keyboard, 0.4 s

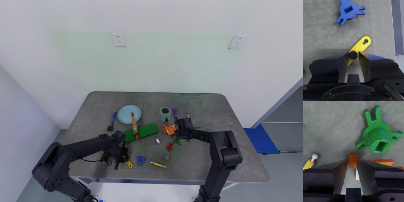R 203 832 480, -13 87 48, -97 -1 -25, 16. L -156 821 291, 34 94 -6, -15 -1 -99, 16. Camera 849, 0 71 70, 100 0 0

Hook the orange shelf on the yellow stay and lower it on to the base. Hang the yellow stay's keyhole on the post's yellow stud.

R> a22 r46 w5 q1 x16 L> d4 r35 w7 i5 e1 j3 x16
